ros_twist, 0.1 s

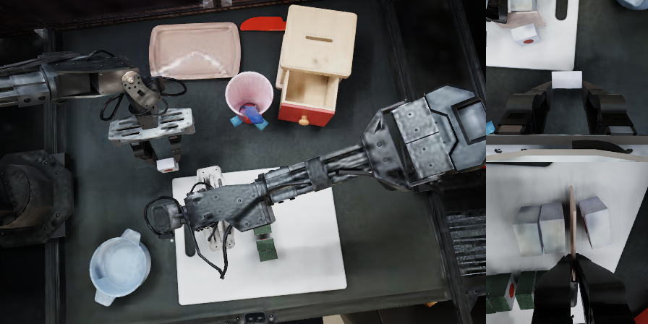R -71 32 45, 6 -12 -99, 100 7 5, 2. L 36 143 87, -42 -3 -91, -5 100 -1, 35. Camera -111 -7 714, 19 -1 -98, -12 -99 -1

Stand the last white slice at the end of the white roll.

right_twist: {linear: {x: -0.006, y: 0.004, z: 0.024}, angular: {x: 0.00, y: 0.00, z: 0.00}}
right_gripper: {position: 0.000}
left_twist: {linear: {x: 0.000, y: 0.000, z: 0.000}, angular: {x: 0.00, y: 0.00, z: 0.00}}
left_gripper: {position: 0.000}
